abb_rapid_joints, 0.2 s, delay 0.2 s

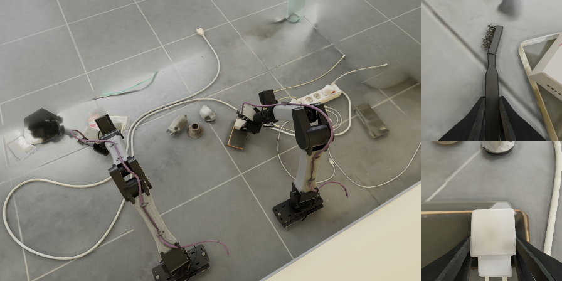R joints -10 113 62 -16 -30 -48, 420 -239 43, 43 43 -79, 70 -71 -1, 44. L joints 7 158 131 -28 -28 -33, 624 402 14, 45 53 -72, 75 -66 -1, 14. Camera -93 178 1090, 43 -20 -88, -43 -90 0
T_ROB_R: MoveAbsJ [-9.8,112.9,62.1,-15.6,-30.1,-48.0], vmax, fine, tool0;
T_ROB_R: g_MoveTo 43.9;
T_ROB_L: MoveAbsJ [6.8,157.8,131.1,-28.3,-28.2,-33.1], vmax, fine, tool0;
T_ROB_L: g_MoveTo 14.0;

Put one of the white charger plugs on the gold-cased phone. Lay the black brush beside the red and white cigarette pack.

T_ROB_R: MoveAbsJ [-9.8,112.9,62.0,-15.7,-30.2,-48.0], vmax, fine, tool0;
T_ROB_R: g_MoveTo 58.4;
T_ROB_L: MoveAbsJ [6.8,157.7,130.9,-28.8,-28.1,-33.2], vmax, fine, tool0;
T_ROB_L: g_MoveTo 40.2;
